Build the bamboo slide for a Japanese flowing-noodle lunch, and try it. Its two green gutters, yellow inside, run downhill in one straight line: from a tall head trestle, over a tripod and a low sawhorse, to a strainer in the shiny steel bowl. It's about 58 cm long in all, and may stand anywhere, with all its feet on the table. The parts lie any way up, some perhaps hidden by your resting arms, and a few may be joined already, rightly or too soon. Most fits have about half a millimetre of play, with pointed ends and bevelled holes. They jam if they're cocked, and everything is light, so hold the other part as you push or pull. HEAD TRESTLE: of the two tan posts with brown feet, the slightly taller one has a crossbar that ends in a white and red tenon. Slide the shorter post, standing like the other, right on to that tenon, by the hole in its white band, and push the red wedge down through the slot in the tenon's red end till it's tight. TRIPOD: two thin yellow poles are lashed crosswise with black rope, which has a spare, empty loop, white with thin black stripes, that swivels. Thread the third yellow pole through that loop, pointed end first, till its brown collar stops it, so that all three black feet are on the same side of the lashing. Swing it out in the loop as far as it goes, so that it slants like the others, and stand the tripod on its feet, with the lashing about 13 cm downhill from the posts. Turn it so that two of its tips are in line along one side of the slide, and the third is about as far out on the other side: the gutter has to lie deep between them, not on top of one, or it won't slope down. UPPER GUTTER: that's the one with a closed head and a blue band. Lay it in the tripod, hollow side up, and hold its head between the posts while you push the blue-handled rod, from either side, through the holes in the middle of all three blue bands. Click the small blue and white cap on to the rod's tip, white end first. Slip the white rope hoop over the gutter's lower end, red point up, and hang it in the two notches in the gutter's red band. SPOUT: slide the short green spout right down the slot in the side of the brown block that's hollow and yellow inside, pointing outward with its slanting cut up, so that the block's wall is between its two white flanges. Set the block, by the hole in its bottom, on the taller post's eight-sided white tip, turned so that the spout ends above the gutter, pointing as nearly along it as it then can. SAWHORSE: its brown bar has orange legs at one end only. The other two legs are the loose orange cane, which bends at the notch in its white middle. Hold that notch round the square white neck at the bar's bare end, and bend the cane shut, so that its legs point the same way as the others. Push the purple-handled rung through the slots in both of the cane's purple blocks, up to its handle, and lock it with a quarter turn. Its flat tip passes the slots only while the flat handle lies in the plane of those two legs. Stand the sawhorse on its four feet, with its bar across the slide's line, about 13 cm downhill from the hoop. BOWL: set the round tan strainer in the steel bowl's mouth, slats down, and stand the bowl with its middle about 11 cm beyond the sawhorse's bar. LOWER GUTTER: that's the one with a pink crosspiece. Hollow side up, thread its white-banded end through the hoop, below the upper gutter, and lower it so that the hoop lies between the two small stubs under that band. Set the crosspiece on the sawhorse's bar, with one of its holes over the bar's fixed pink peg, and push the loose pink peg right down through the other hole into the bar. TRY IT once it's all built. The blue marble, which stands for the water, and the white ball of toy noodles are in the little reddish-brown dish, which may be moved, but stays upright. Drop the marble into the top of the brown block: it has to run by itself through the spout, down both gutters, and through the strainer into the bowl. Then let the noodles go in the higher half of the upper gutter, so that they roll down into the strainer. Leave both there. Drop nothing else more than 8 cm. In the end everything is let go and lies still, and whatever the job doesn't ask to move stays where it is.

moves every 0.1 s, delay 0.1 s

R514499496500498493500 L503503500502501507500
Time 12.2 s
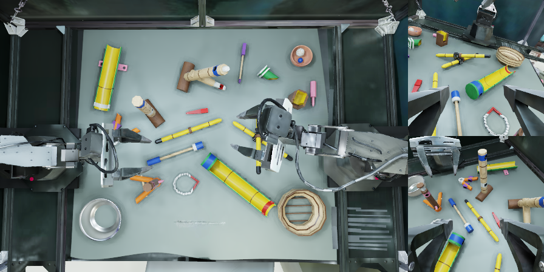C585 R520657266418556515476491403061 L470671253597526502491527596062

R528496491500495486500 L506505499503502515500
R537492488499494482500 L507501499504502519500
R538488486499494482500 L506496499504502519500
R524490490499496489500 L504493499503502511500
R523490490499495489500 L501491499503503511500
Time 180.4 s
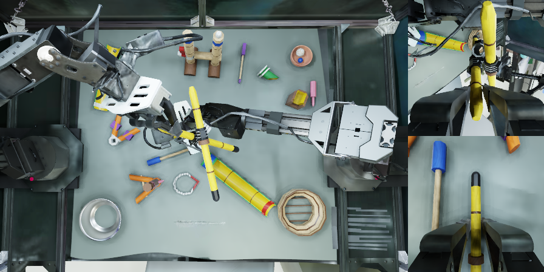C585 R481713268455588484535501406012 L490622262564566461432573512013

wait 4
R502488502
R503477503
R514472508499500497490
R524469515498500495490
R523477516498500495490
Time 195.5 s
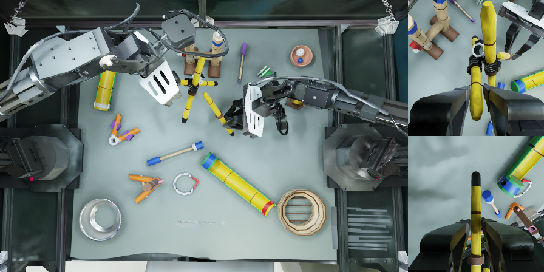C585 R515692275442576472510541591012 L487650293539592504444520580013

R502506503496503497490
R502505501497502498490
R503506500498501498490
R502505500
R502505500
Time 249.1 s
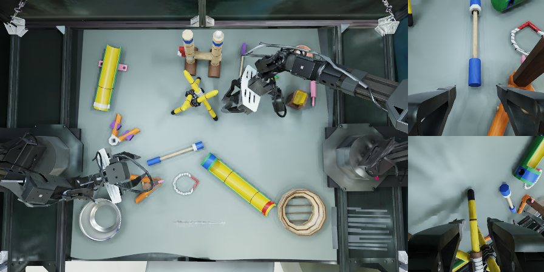C585 R515695287445575464516552584028 L457705244568569523467502594046

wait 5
L499501501
L499501501
hold
L499502500
L499501500
hold
hold
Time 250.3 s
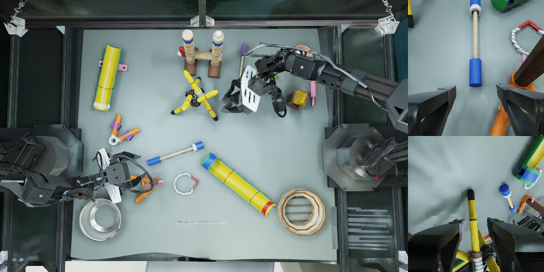C585 R515695287445575464516552584028 L457705245568569523467501594046

L505506502
L510511504
L509509504
L510509503
L510509502
L509508502
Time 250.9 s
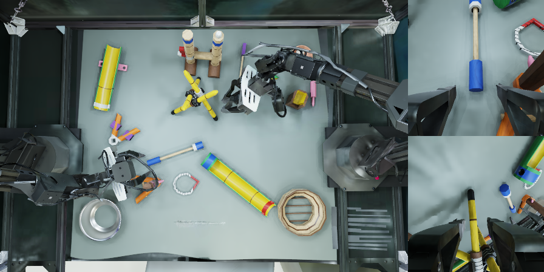C585 R515695287445575464516552584028 L460709246568569523467500595046

L508506502
L507506502
L506505501
L505505501
L505505501
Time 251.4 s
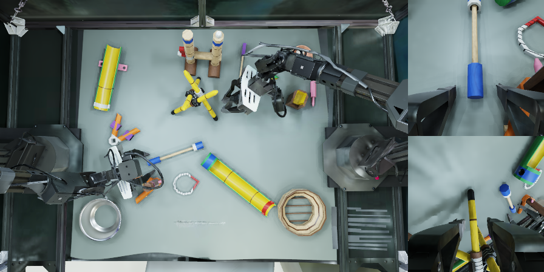C585 R515695287445575464516552584028 L463712246568569523468500595046

L503506502
L500508502
L498507502
L497506502
L497506501
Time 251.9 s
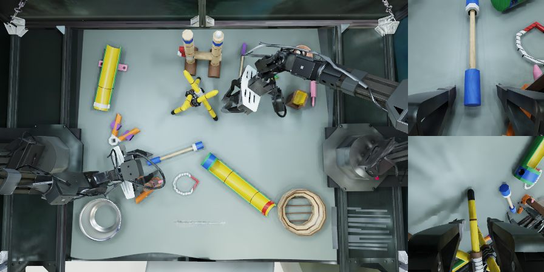C585 R515695287445575464516552584028 L465712247570567523468501595046

L496506501
L496507502
L496506501
L496506502
L496506502
L496506502
L495507502
L496506501
L496506502
L496506501
L495507502
L496508501
L495510502
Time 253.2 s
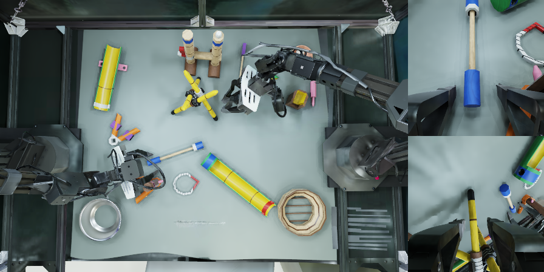C585 R515695287445575464516552584028 L465712247571567523468501595046

L495511502499499503500
L494510502499499503500
L493511502500499504500
L493510502500499504500
L492510502499499504500
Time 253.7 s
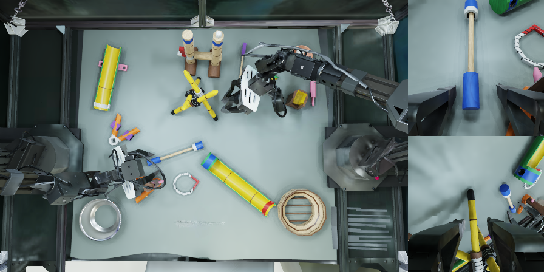C585 R515695287445575464516552584028 L466712246572566523468502595046

L492510501499499504500
L492510502499499504500
L492511502499499504500
L492511502499499504500
L491510502499499504500
L491511502499499505500
L491511502499499505500
L491510502499499505500
L491510502499498505500
L491510502499499505460
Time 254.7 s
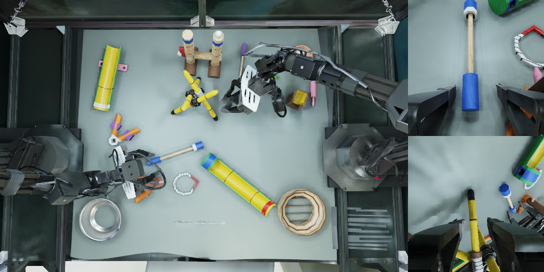C585 R515695287445575464516552584028 L466712246572566523469502595046

L491510502499499504460
L500500500500500500468
L500500500500500500484
L499501500500500501484
L498501500500500501484
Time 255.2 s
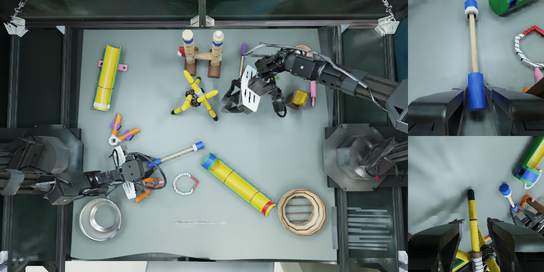C585 R515695287445575464516552584028 L466712246572566523469501595017

hold
hold
hold
R500496496505495502510 L498501501
R500491492510489504510
R500487489513485506506
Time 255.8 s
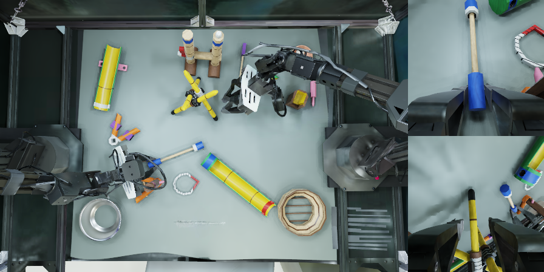C585 R515695287445576465511548587037 L466712246572566523469501595017

R501486485513483506500
R502488485513483506500
R503488486513483506500
R503488485513482506500
R503488486513483506500
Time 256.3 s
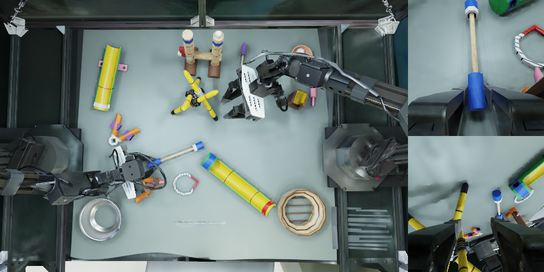C585 R515689282446577466483529594037 L466712246571566523469501595017

R503488486513483506500
R504488486513483505500
R504488486513482505500
R504488486514482506500
R504489487514482506500
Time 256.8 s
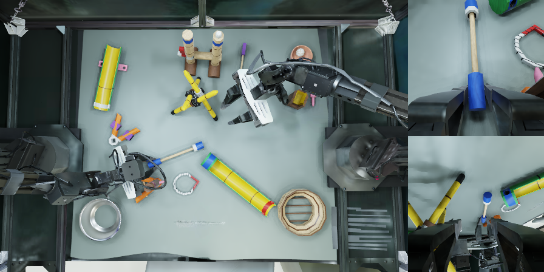C585 R516684277448579468457508590037 L466712246571566523469501595017

R504490487514483506500
R504491487513483505500
R504491487513483505500
R503491489513482505500
R504491488514482506500
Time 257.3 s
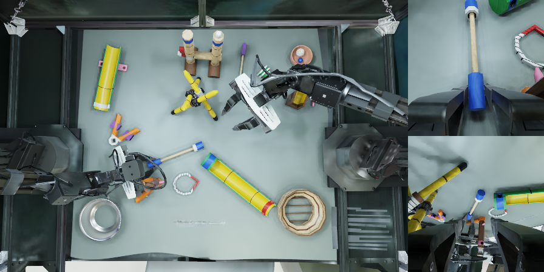C585 R518679273449581470436487575037 L466712246571566523469501595017

R504491488514482506500
R503491489514482506500
R503494490513482505500
R503494490513482505500
R502494491514482505500
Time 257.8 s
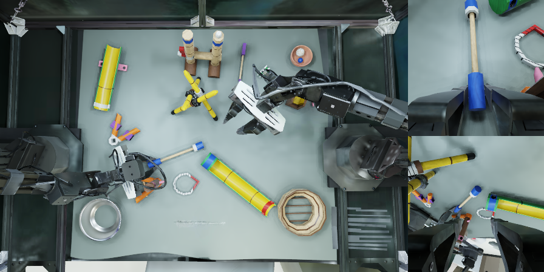C585 R519676269449582473420468551037 L466712246571566523469501595017

R502494491514482505500
R501494492514482504500
R500495492513482504500
R499495492513481505500
R496493494514481506500
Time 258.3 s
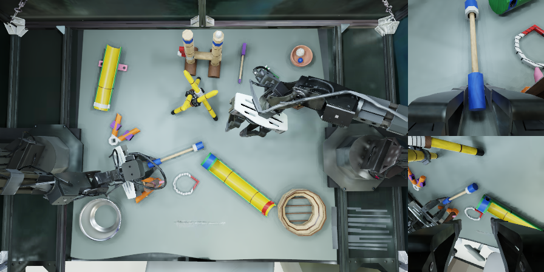C585 R521676266452584475412456521037 L466712246571566523469501595017

R495493495514481505500
R495494495514481505500
R494495495513481505500
R493496496513481504500
R492498496513481504500
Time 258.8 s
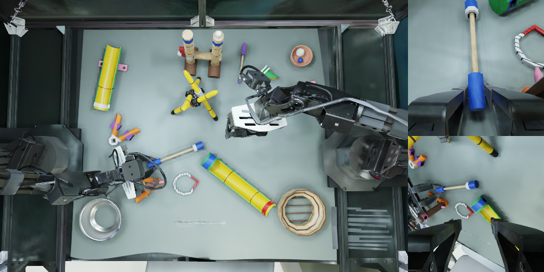C585 R521675264454586477415450484037 L466712246571566523469501595017

R491501496513480503500
R490503497513480503500
R489503497512480503500
R489504497512480503500
R489505497512480502500
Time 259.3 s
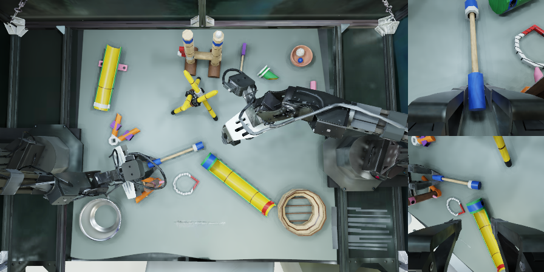C585 R519676263457588479425453455037 L466712246571566523469501595017

R487506497512480502500
R487506497512480502500
R487507497512480502500
R486508497511480502500
R485508497511480501500
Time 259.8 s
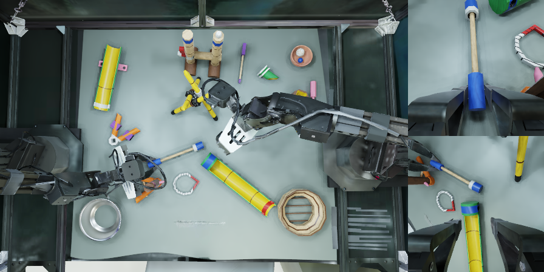C585 R515680262462591482443462427037 L466712246571566523469501595017

R484508498511480501500
R485509496511479501500
R485509496511479502500
R485510496510479501500
R484511497510479501500
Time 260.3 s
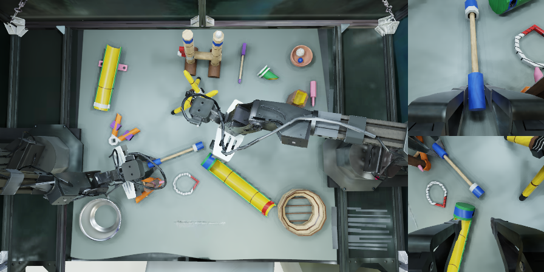C585 R510686261468593485469474409037 L466712246571566523469501595017

R485511496510479501500
R484511495510479501500
R484511495509479501500
R484511495509479501500
R484511495509479501500
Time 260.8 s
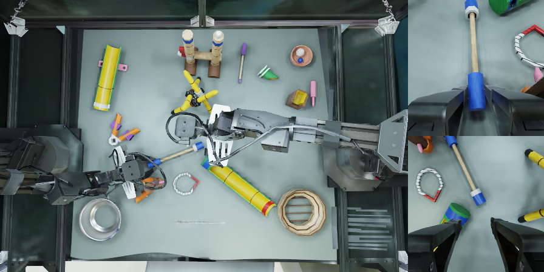C585 R506692261473595488499487401037 L466712246571566523469501595017

R484511493509479501500
R485511493509480501500
R486511494508482501500
R488507496505487501500
R489505497503493502500
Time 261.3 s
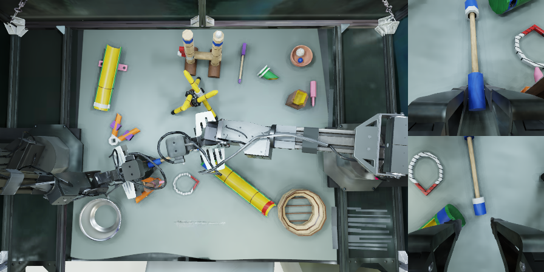C585 R501698259477597491526497404037 L466712246571566523469501595017

R491504498502496503500
R492505497502497502500
R493505497501497502500
R493505496501497502500
R492504496501497502500
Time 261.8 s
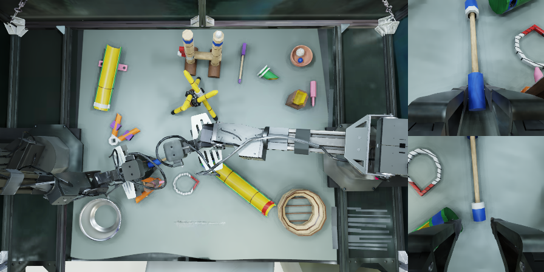C585 R500702259477597492530499405037 L466712246571566523469501595017

R493504496501498502500
R493499496501498502500
R494497497
R495496497
R495496498
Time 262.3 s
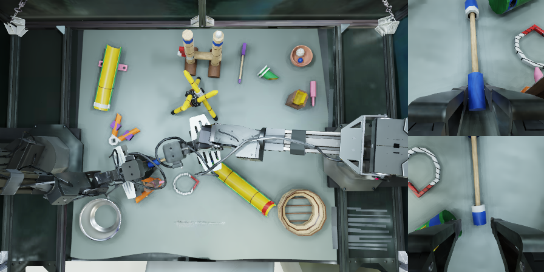C585 R499703259477597492531500405037 L466712246571566523469501595017

R495496497
R495496498
R495496497
R495496498
R495496497
R495496497
R495496497
R495496498
R496497498
R496497498
R496497498
R496497498
R497498498
R497498499
R497497498
R497498499
R497498499
R499499499
hold
hold
R499499499
R498498499
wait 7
R500504500
R499508500
R499510499
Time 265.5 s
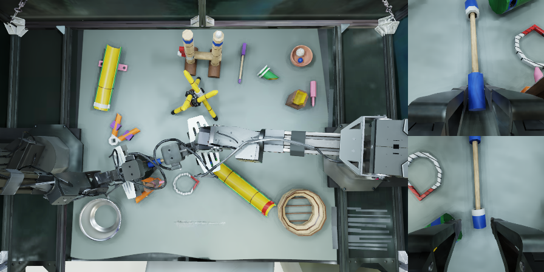C585 R498703258476597492532501405037 L466712246571566523469501595017

R500508499
R500508499
R500510499
R499510499
R499509499
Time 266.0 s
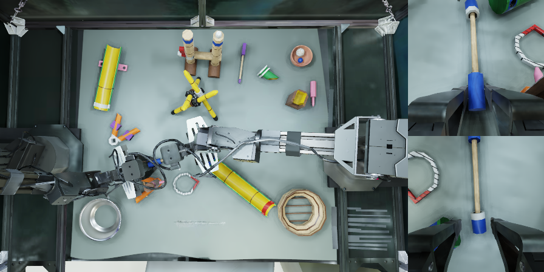C585 R497707258476597493532501405037 L466712246571566523469501595017

R500506499
R500503499
R501502500
R501502500
R501502500
hold
hold
hold
hold
hold
hold
hold
R502501499
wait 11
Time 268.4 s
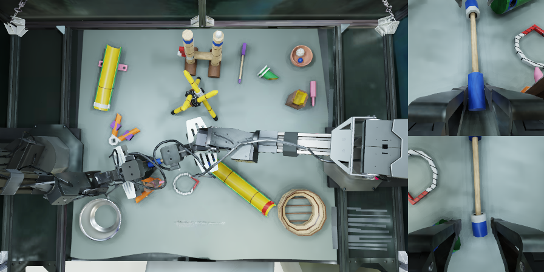C585 R497708258476597492532500405037 L466712246571566523469501595017

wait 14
R498503500
R498506500
R497509499
R498512499
R499512499
R499512498
R499512498
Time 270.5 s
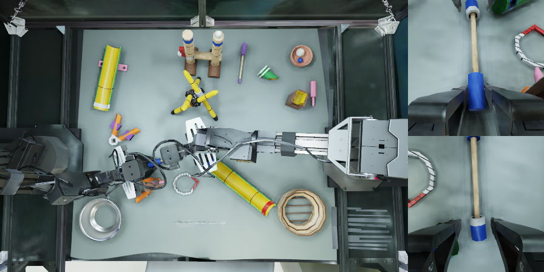C585 R496710258475597493532501405037 L466712246571566523469501595017

R499512498
R500513499
R501511499
R502509499
R502507499
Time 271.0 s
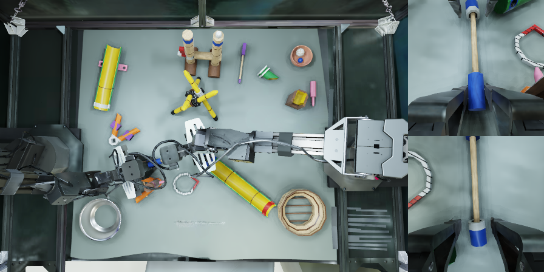C585 R495712258475596493532501405037 L466712246571566523469501595017

R502507499
R502507499
R502506499
R501505499
R502505499
R501505499
R502505499
R502505499
R502505499
R502504499
R502505499
R502504499
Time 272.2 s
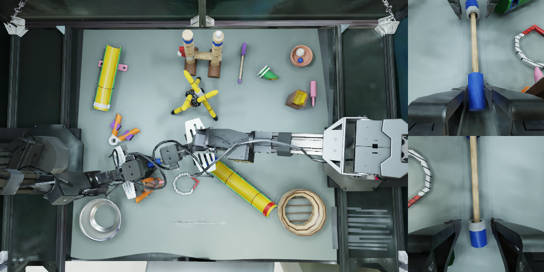C585 R495713258475597493532501405037 L466712246571566523469501595017

R501503499
hold
hold
hold
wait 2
R500500500500500500462
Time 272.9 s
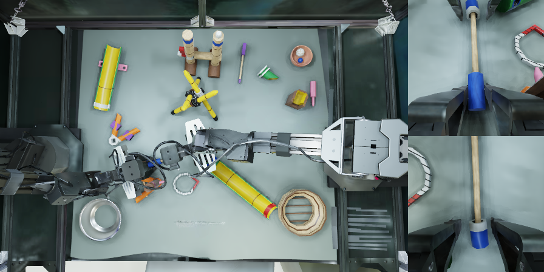C585 R496714257476597492532500405037 L466712246571566523469501595017

R499499500500500500462
R500500501500500500476
R499499500500500501479
R500499500500500500479
R500500500500500500479
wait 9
R501499500
R503499501
R504498501
R505497502
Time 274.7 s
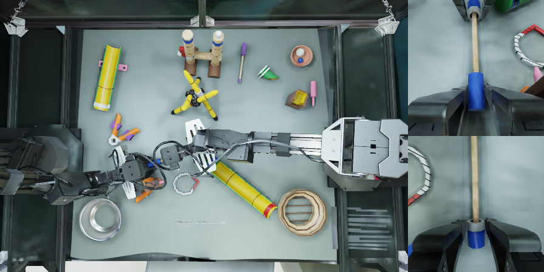C585 R496714257476597492532501405022 L466712246571566522469501595017

R507497503
R510497504
R512497505
R511497506
R509497505
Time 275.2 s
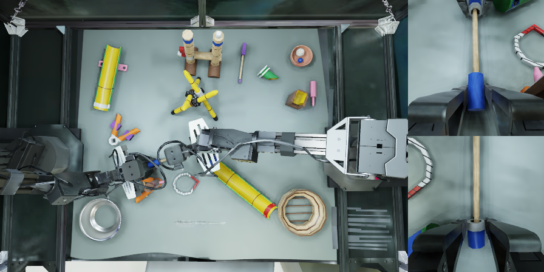C585 R499714258476597492533501406022 L466712246571566522469501595017

R509497506
R508497507
R509497507
R507498507
R503498507
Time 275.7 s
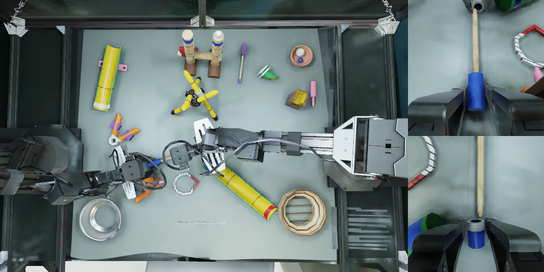C585 R502714258477597492534500406022 L466712246571566523469502595017

R501497506
R501497506
R501498506
R501497506
R501497506
R501497506
R501498505
R500497504
R499498502
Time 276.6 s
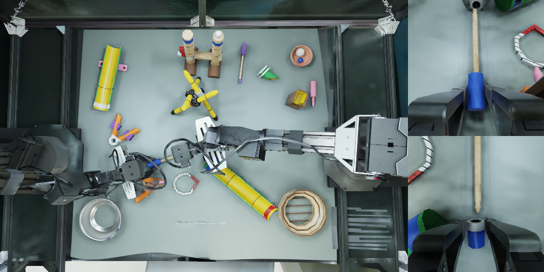C585 R503714259477597492532500405022 L466712246571566523469502595017

R499498501
R499498500
R498497500
R499498500
R499498500
R499498500
R499498500
R499498500
R499498500
R498497500
R498498500
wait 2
R499492500
R499484500
R498478500 L500493500
R497476500 L500485500
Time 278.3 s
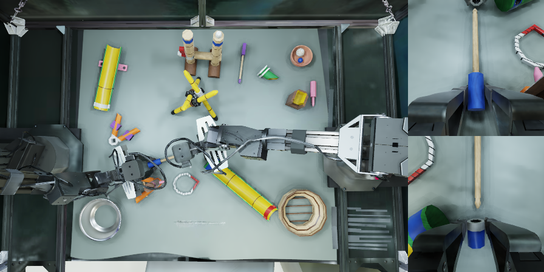C585 R504710259477597492533500406022 L466712247571567523468501595017

R496468502 L501481500
R496460503500502501490 L504478498
R496457505 L505479498500500497490
R502460511500503502490 L506484497499500497490
R509463517500505502490 L507488497499501497490
